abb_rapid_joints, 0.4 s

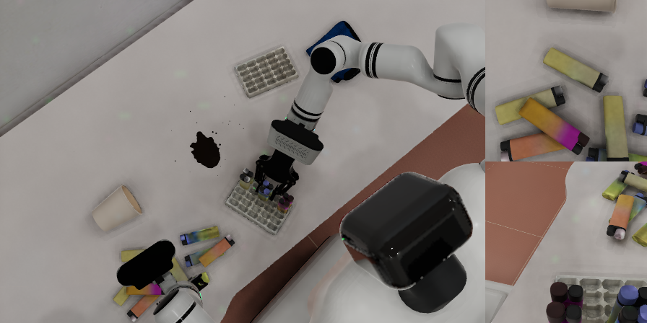R joints 38 106 -125 -47 95 64 -102, 262 -35 21, -16 62 -76, 97 25 0, 26. L joints -36 -73 162 117 146 59 -260, 232 223 66, 20 -3 -98, -18 -98 0, 36. Camera 117 178 1203, 18 -18 -97, -70 -71 0
T_ROB_R: MoveAbsJ [38.5,106.4,-125.3,-46.6,94.8,64.4,-101.7], vmax, fine, tool0;
T_ROB_R: g_MoveTo 25.8;
T_ROB_L: MoveAbsJ [-36.2,-72.6,162.1,116.7,146.4,59.0,-260.0], vmax, fine, tool0;
T_ROB_L: g_MoveTo 35.7;

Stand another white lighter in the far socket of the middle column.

T_ROB_R: g_MoveTo 26.5;
T_ROB_L: MoveAbsJ [-23.9,-81.6,159.5,109.0,164.3,56.5,-257.1], vmax, fine, tool0;
T_ROB_L: g_MoveTo 36.3;
